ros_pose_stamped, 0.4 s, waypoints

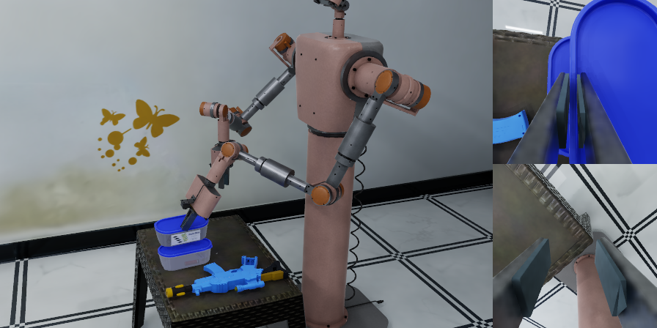R 358 -195 143, 1 -1 -100, -69 -72 1, 35. L 585 113 143, 50 -6 -86, 8 -99 12, 5. Camera 934 1684 941, -32 -88 -34, -94 34 0
right_pose: {position: {x: 0.3584, y: -0.1951, z: 0.1434}, orientation: {x: 0.928, y: -0.371, z: 0.005, w: 0.005}}
right_gripper: {position: 0.0348}
left_pose: {position: {x: 0.5850, y: 0.1129, z: 0.1429}, orientation: {x: 0.963, y: 0.056, z: 0.258, w: 0.047}}
left_gripper: {position: 0.0053}

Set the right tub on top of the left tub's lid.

right_gripper: {position: 0.0346}
left_pose: {position: {x: 0.5816, y: 0.1316, z: 0.1389}, orientation: {x: 0.965, y: 0.052, z: 0.254, w: 0.047}}
left_gripper: {position: 0.0000}
